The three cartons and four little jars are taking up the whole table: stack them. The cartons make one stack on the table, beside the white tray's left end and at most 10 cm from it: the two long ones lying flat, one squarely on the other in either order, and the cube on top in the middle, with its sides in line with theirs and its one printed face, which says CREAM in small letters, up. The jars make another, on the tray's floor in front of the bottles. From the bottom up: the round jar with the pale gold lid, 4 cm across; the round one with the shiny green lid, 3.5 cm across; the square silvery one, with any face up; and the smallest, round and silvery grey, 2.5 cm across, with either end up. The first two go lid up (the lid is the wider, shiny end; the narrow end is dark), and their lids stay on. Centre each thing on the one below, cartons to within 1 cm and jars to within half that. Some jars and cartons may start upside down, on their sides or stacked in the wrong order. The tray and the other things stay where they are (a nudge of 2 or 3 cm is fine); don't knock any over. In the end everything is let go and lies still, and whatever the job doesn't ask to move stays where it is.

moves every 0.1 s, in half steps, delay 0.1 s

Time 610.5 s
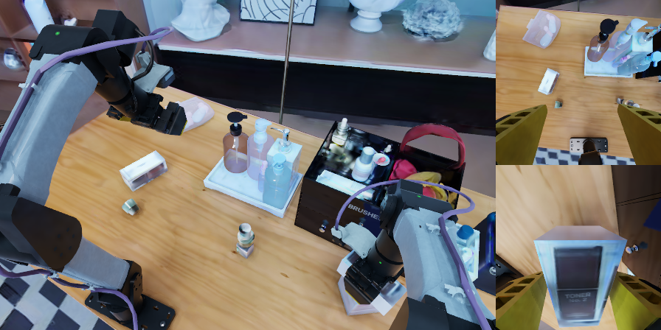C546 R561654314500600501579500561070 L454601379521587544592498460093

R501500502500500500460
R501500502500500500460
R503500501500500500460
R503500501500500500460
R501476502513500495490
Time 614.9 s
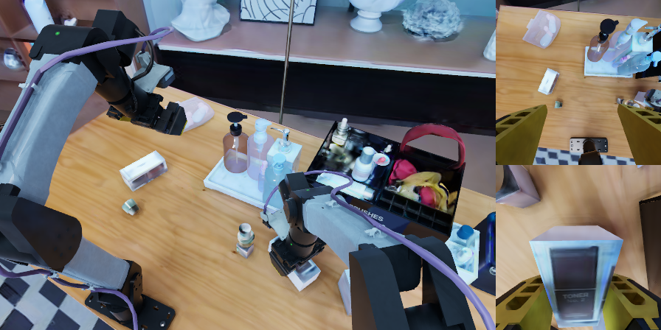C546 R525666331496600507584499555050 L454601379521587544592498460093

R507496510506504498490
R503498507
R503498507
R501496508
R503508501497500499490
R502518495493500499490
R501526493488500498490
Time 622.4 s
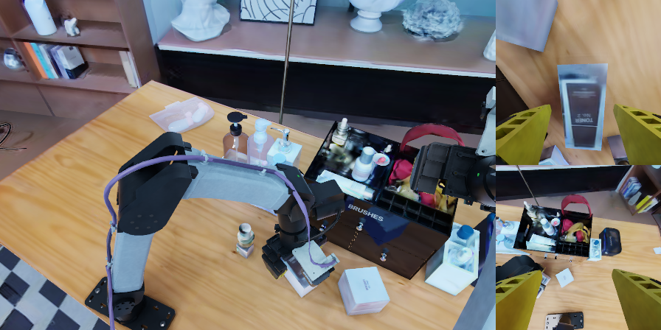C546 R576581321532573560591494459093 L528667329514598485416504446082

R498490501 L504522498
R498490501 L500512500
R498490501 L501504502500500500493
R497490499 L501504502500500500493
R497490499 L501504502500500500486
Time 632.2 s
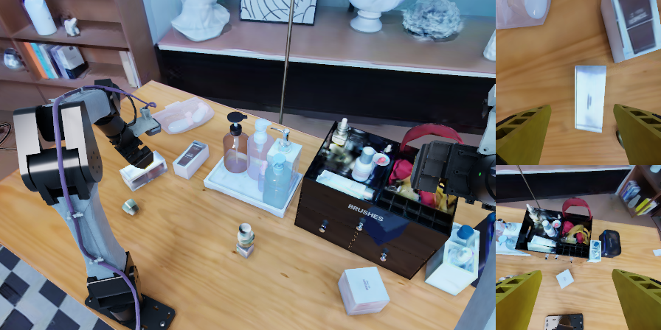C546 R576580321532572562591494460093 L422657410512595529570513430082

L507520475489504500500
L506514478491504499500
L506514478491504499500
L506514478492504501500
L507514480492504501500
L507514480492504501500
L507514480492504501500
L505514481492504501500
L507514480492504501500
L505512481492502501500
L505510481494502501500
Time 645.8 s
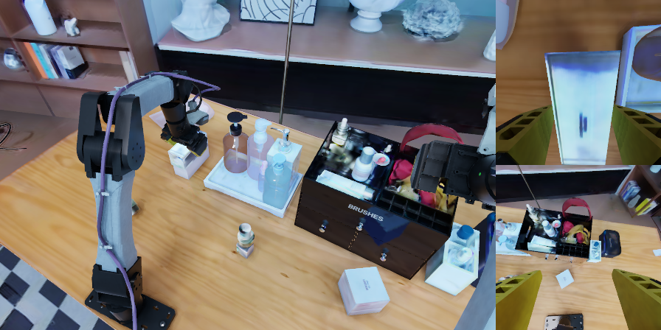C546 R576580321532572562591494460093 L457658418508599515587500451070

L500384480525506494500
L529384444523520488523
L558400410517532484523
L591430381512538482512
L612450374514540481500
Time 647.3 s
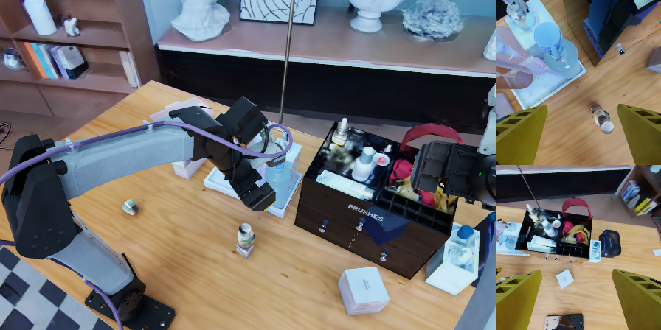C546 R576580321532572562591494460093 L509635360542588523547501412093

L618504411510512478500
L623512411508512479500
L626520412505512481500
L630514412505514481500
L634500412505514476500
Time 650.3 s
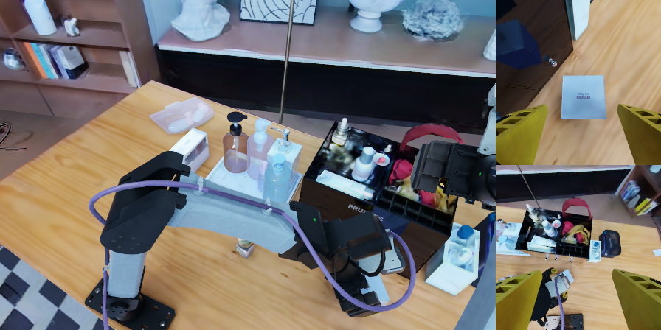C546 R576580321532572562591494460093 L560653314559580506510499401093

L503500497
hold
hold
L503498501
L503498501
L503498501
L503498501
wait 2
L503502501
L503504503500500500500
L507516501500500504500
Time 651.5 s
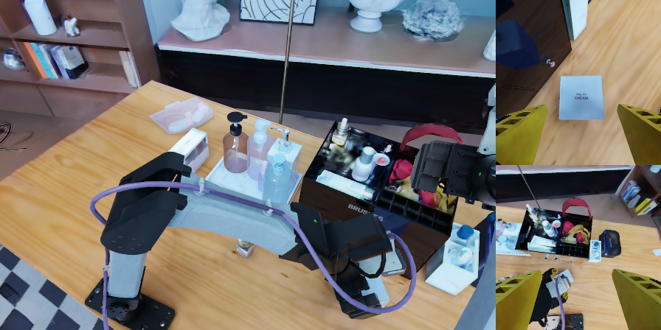C546 R576580321532572562591494460093 L560653313559580505509499400093

L512526502501500506500
L514536503499500509500
L514542503499500509500
L512544503499500509500
L512546503500500511500
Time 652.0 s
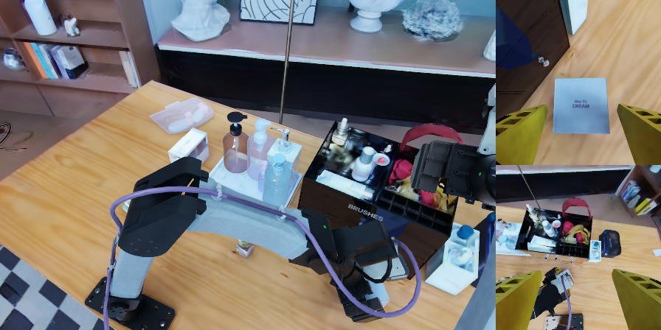C546 R576580321532572562591494460093 L563660313556583504509499400093

L510538504501500508500
L509528505501500506500
L504516505
L504508505
L502504504
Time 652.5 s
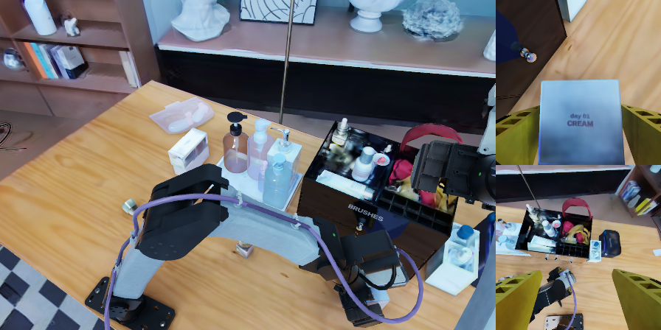C546 R576580321532572562591494460093 L564666313552585504509499400093

L500502504
L500502504501500502495
L498504505501500502495
L498504505501500502460
L498504505501500502460
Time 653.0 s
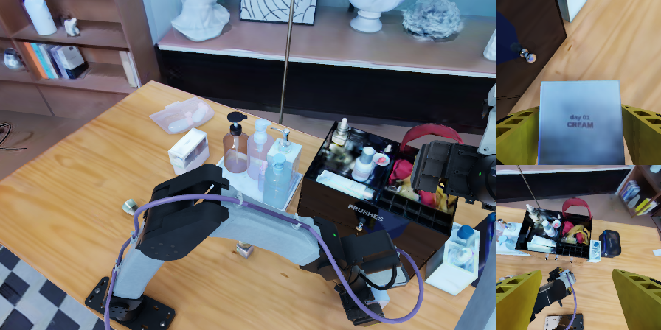C546 R576580321532572562591494460093 L564666314552585504509500400071

L497504503501500502460
L498504505501498502460
L498504505501498502460
L493474505501498497490
L489444505502498495490
L447414518504486498490
L404384530506474504490
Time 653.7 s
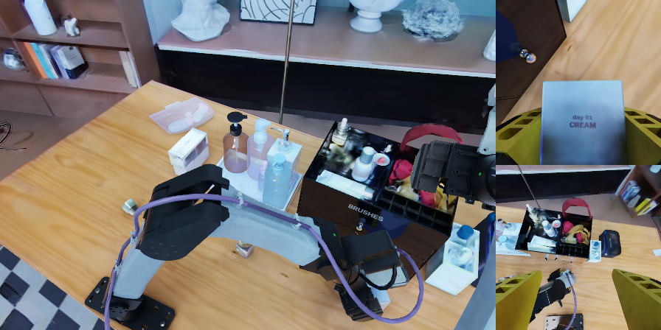C546 R576580321532572562591494460093 L564666313552586504509499400072

L370360542507466501490
L355356553508462499490
L345382566509462501490
L339408577507460506490
L336428596508460508490
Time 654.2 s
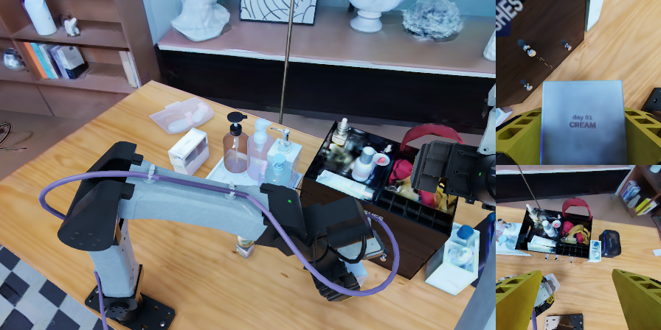C546 R576580321532572562591494460093 L544642317553584512523499403072

L335436603508460509490
L341444602508464508490
L346450598505470507490
L352462597501474506490
L359470593498478505490
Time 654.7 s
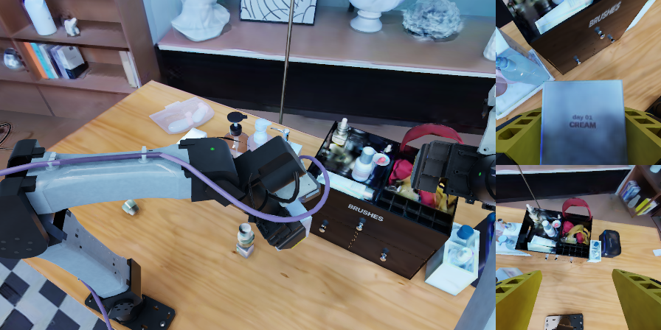C546 R576580321532572562591494460093 L516627341549583527549500413072

L368478593497480503490
L374484593499482503490
L380488597501482502490
L387488598503484501490
L398484607507486497490
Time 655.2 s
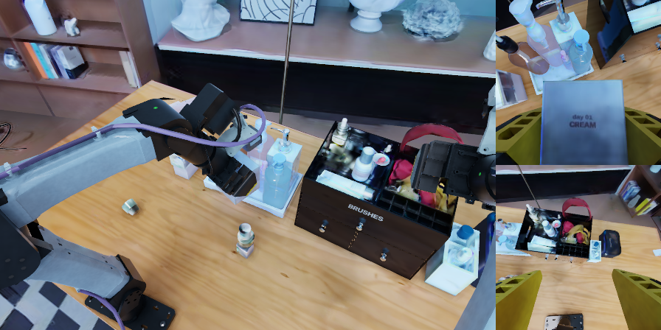C546 R576580321532572562591494460093 L494623364542584536566499425072

L409478617513486495490
L423476635518486492490
L432470651527484491490
L432480653529484492490
L429488650527484493490
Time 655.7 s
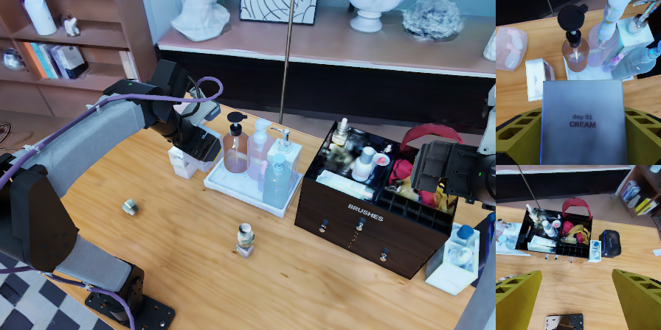C546 R576580321532572562591494460093 L473625390534583544580500440072

L439508628520490496490
L451520610514494496490
L469518581510498498490
L478510561507500497490
L484496533504498500490
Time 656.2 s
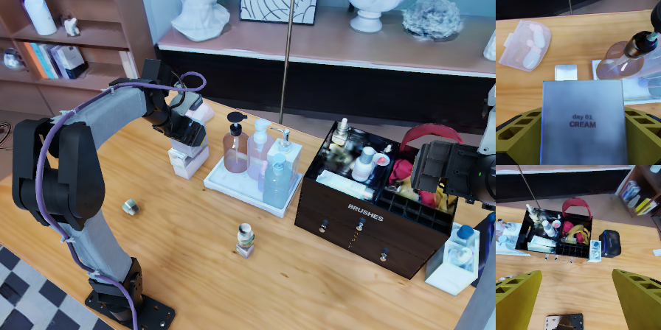C546 R576580321532572562591494460093 L461636410529583547586500448072

L481486512503496503490
L484480504
L486480502
L486480502
L486480502
L486480502
L486480502
L486480502
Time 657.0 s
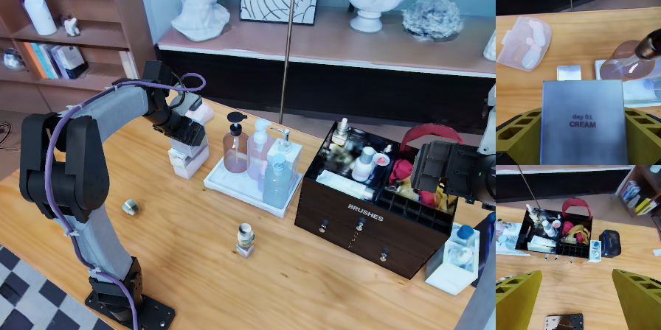C546 R576580321532572562591494460093 L460638413528584547586500449072

L487482501
L493486499
L498488496
L500488496
L501488497
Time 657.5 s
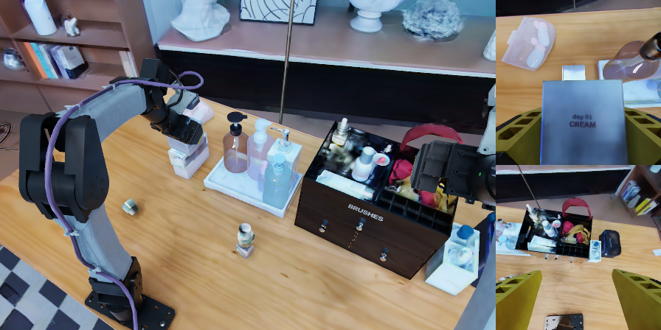C546 R576580321532572562591494460093 L459637413527584548587501450072

L501488497
L502490499
L502492499
L502494499
L502494499
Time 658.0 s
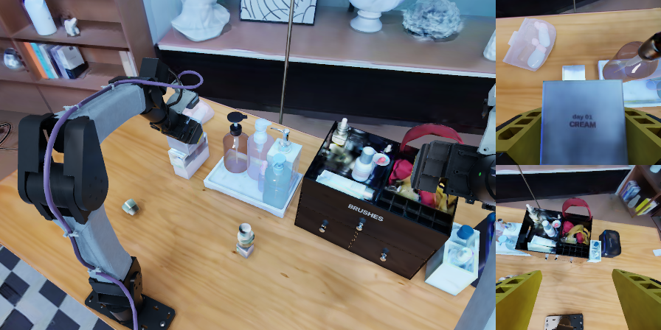C546 R576580321532572562591494460093 L459636413527584548587501450072

L502494499
L502494499
L502494499
L502494499
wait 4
L499498509
L499496518
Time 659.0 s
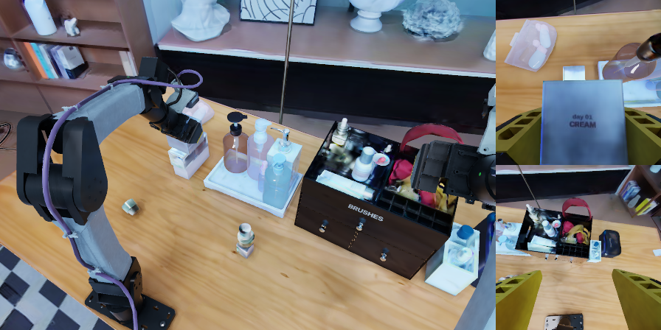C546 R576580321532572562591494460093 L459635413527583549587502450072

L496498528500498500490
L496512532
L496530526494498501490
L495550519487498501490
L495554515486498502490
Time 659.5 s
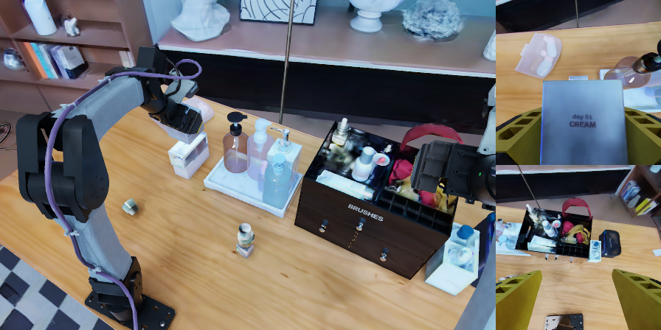C546 R576580321532572562591494460093 L459630417527581553587504450072

L495552515487498501490
L497546514489498500490
L497546512489498500490
L497550512487498501490
L496548510489498500490
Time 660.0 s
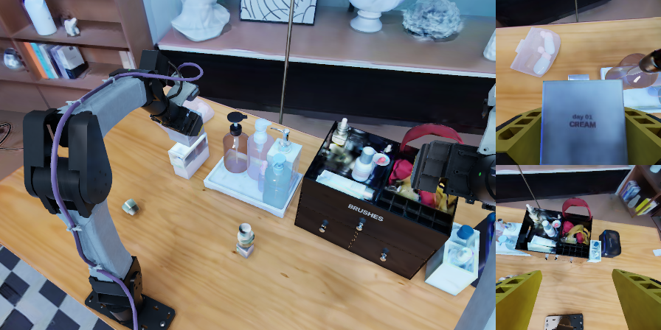C546 R576580321532572562591494460093 L459633418527582550587502450072

L496542510489498500490
L497536508492498501490
L497536508492498501490
L497536508492498501490
L497536508492498501490
L499536507491498499490
L499530507494498501490
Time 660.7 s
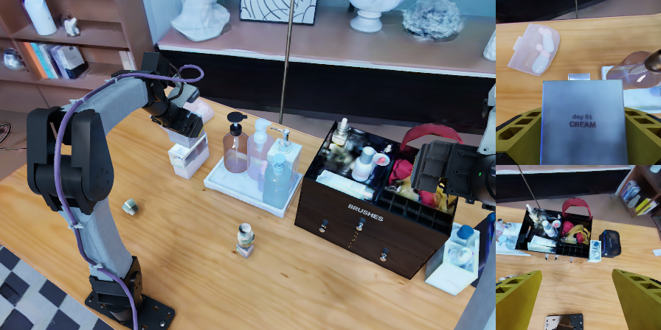C546 R576580321532572562591494460093 L459635418526583549587502450072

L498524505
L498522505
L498520505
L498520505
L498522505
L498522505
L498522505
L498522505
L498520505
L498520505
L500516504
L500512504
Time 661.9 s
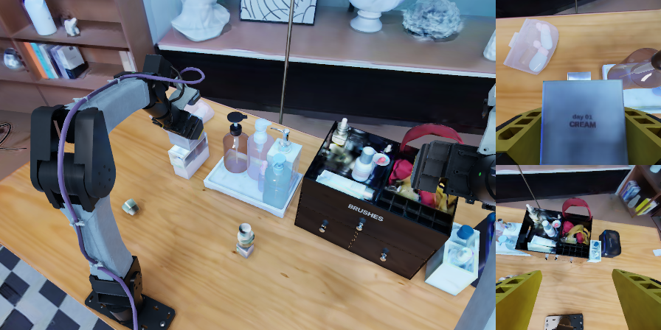C546 R576580321532572562591494460093 L458637419526584547587501451072

L500510504
L500510504
L500510504
L500510504
L500510504
L500508504
L499506503
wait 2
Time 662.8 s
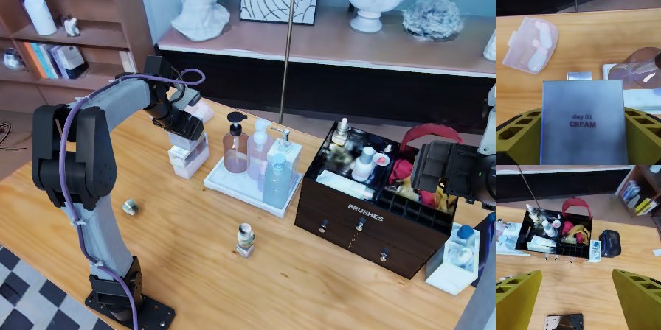C546 R576580321532572562591494460093 L458638419526585547587501451072

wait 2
L499508498497500499490
L501512497496500500490
L501516497494500501490
L503518497494502501490
L503512497496502500521
L503506497496502500521
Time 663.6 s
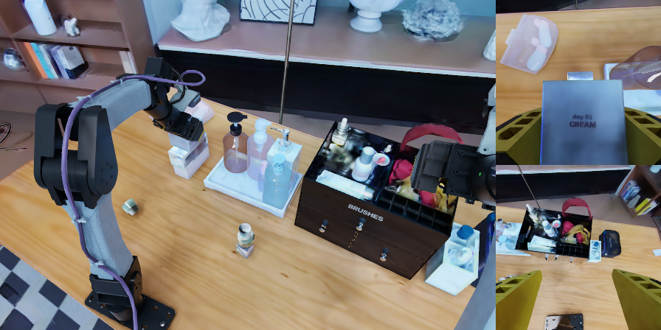C546 R576580321532572562591494460093 L458640419525585546587501451072

L502504495498502501518
L502504495
L502504495
L503506492
L497472484504500498500
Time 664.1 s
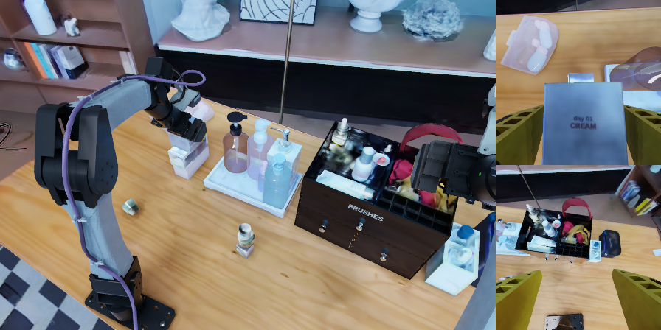C546 R576580321532572562591494460093 L458640420525585547587501451091

L492438475513500499500
L491410463517506499500
L492390451520514502500
L520420409506540508500
L549460370491566515500
L575492344484582520469
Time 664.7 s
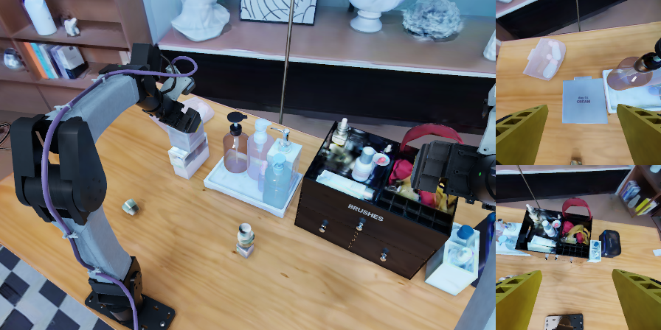C546 R576580321532572562591494460093 L457626415527579555584509446091

L590508329486592523469
L595522320487596525484
L587532322487596525500
L577534328489594526500
L570534331492594527500
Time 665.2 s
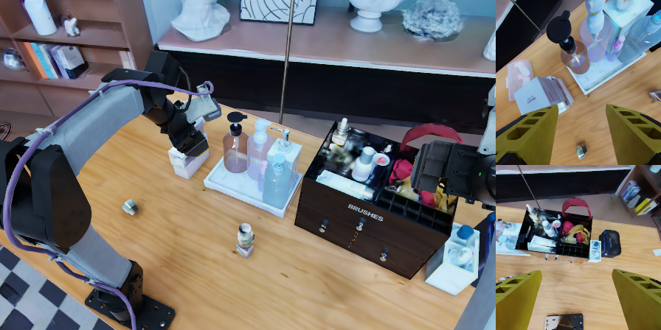C546 R576580321532572562591494460093 L473625390538585537544519412061

L562532334495592530500
L554530340498590531500
L546532343500588535500
L540534348501584534500
L533538358501580532500
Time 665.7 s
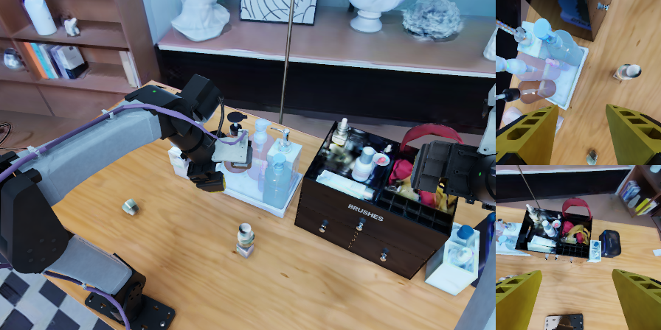C546 R576580321532572562591494460093 L491629364541590517485525404061

L527540369502576530500
L512552406498562527500
L502564434496548526500
L488576462488530529500
L484578472485520530500
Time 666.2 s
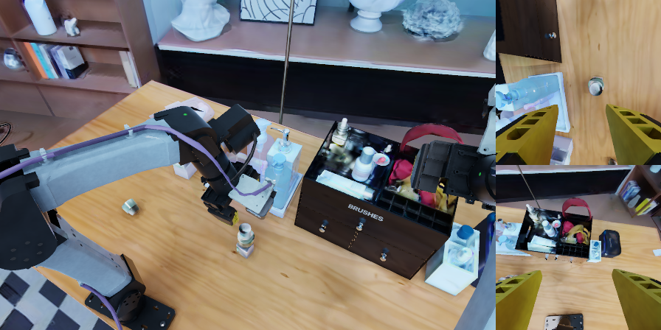C546 R576580321532572562591494460093 L499636347535594505446524419061

L489554474486514519500
L492532471487510510500
L491516469490508507500
L491514469490508507500
L489514468488508507500
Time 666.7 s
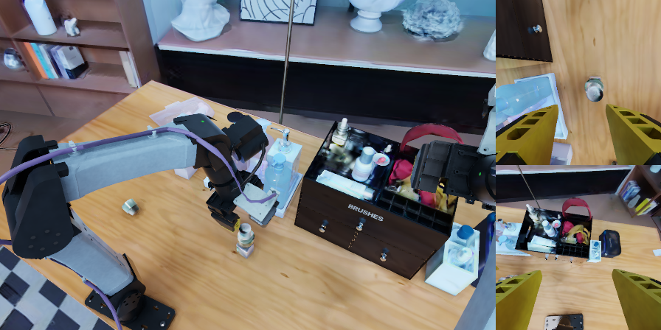C546 R576580321532572562591494460093 L500642347530595501442519420061

L488514466489508509500
L486516467489508509500
L486516467489508509500
L486514467489508509500
L486514467489508509500
L486514467489508509500
L486516467489508509500
L486516467489508509500
L485514469489506509500
L484514472489506509500
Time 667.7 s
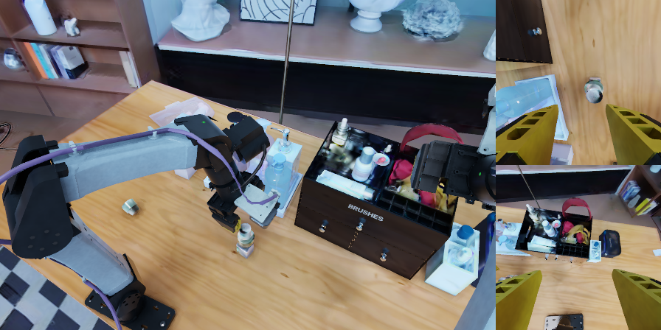C546 R576580321532572562591494460093 L501642346530595501442519421061

L484516472489506509500
L484514472489504509500
L484514472489506509500
L484514472489506509500
L484514472489506509500
L484514472489506509500
L484514472489504509500
L485514476490504507500
L485512480492504506500
L487508486493502505500
L490506487493502505500
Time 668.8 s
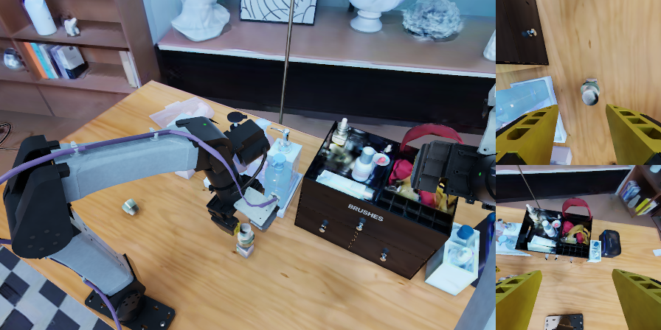C546 R576580321532572562591494460093 L500643345529596499440517422061

L490504487495502504500
L490504487495502504500
L493506490
L497510493497502503500
L496520491494502507500
L495532487494504511500
L494538485490504513500
L493536488490504513500
L494530492492502512500
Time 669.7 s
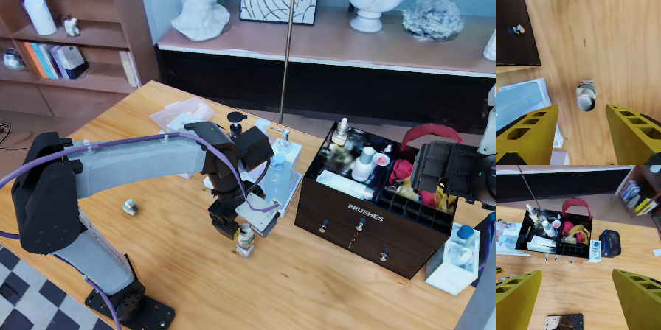C546 R576580321532572562591494460093 L500647343524597495439511422061

L497522493495502509500
L497520493494502507500
L497520493494502507500
L495522493495502509500
L495518493494502507500
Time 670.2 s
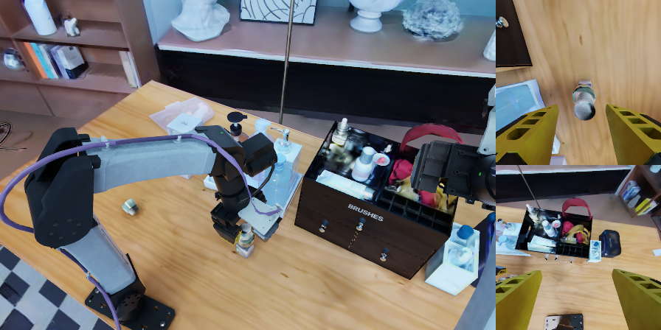C546 R576580321532572562591494460093 L500651343519598492438505422061

L497514493496502506500
L497510493
L495508493
L496506495
L496506495
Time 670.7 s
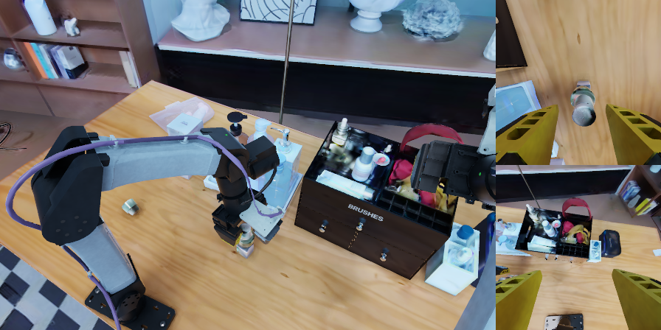C546 R576580321532572562591494460093 L500653343517598490437503422061

L496506495
L496506495
L496506495
L496504495
L497502497
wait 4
L499502498500500500460
L499500498500500500460
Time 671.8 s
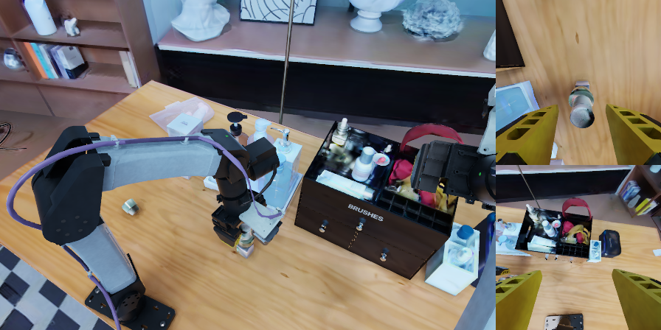C546 R576580321532572562591494460093 L499654342516598490437502422051

L499500498500500500460
L500500500500500500475
L500498500500500500476
L500498500500500500476
L500468500505498491490
L501438502512496482490
L482422514507478486490
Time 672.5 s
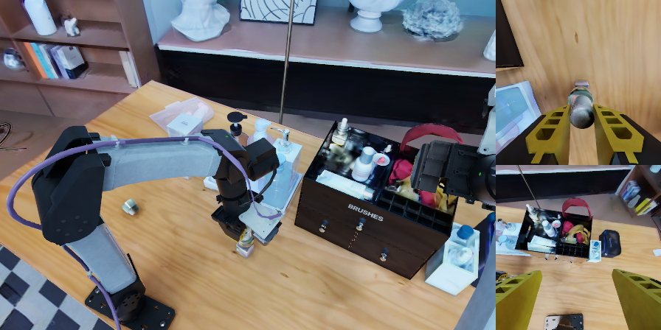C546 R576580321532572562591494460093 L499653342517598490437503422025

L462414529502458490490
L454440570500434485490
L450466608503416477490
L442498614507406475490
L441522607510404476490
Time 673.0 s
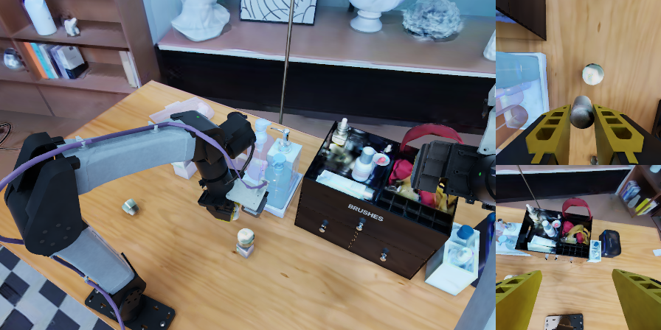C546 R576580321532572562591494460093 L491646353525597499464508407025

L458536607511406480490
L479538620518406481490
L497544599516422487490
L500562576510438493490
L497560549503458501490
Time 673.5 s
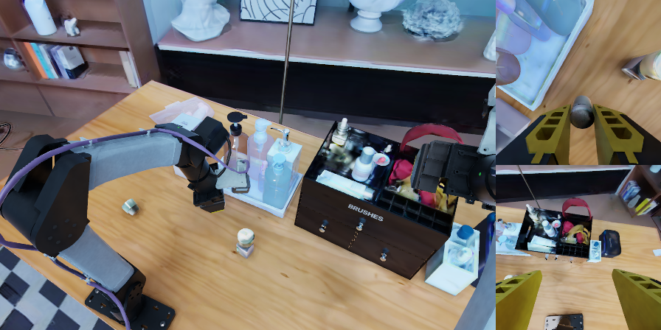C546 R576580321532572562591494460093 L484658367527596512515509401025

L494550537500470504490
L495524524499482503490
L493510509496490502490
L492498508500492500490
L492496508500492500490
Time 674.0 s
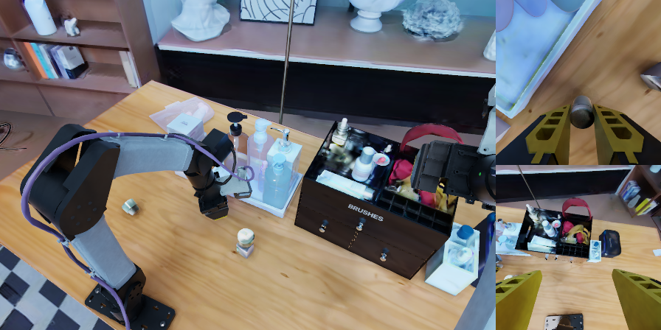C546 R576580321532572562591494460093 L484667369523597510524504403025

L493496509502492499490
L495496509502492499490
L495496509502492499490
L492496508500492500490
L492496508500492500490
L493496509502492499490
L495496509502492499490
L495496509502492499490
L493496509502492499490
L493496509502492499490
L493496509502492499490
L493496509502492499490
L495496509502492499490
L495496509502492499490
L497496508502494499490
L496496506
L497496508
